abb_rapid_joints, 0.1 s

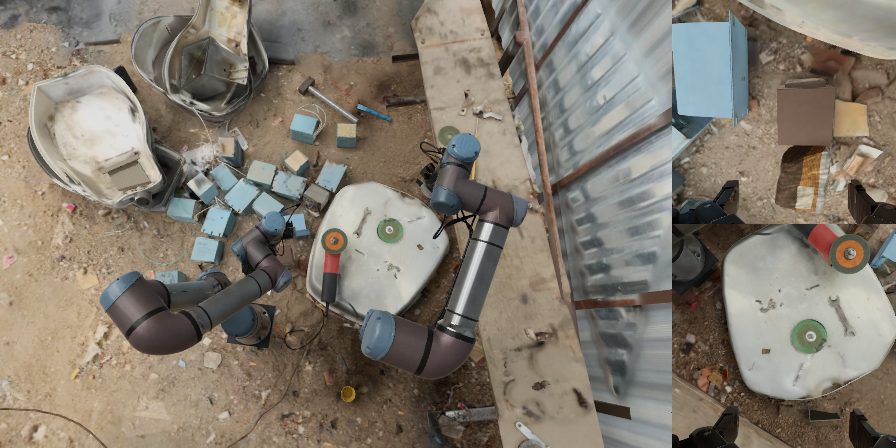R joints 77 -97 82 -75 -90 33, 448 -278 421, -1 -1 -100, 71 70 -1, 88. L joints 51 -107 144 -118 -82 -145, 301 286 66, -3 21 -98, -96 -27 -3, 87. Camera -58 -27 1615, 30 4 -95, 13 -99 0
T_ROB_R: MoveAbsJ [76.9,-96.6,82.4,-75.0,-89.9,32.7], vmax, fine, tool0;
T_ROB_R: g_MoveTo 87.6;
T_ROB_L: MoveAbsJ [50.6,-107.4,143.7,-117.7,-81.9,-145.3], vmax, fine, tool0;
T_ROB_L: g_MoveTo 87.3;

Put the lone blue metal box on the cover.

T_ROB_R: MoveAbsJ [76.6,-97.0,82.2,-74.7,-89.7,32.2], vmax, fine, tool0;
T_ROB_R: g_MoveTo 87.4;
T_ROB_L: g_MoveTo 87.6;
